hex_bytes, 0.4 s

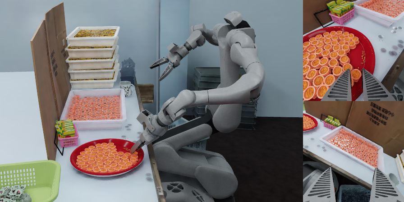R 27 588 2116, -77 63 -12, -42 -35 84, 119. L -77 787 1491, -50 77 39, 61 -1 79, 32. Camera 833, 0 34 94, 100 0 0

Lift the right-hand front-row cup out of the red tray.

8008008008008008000207BF7FC8567FF806801B9C
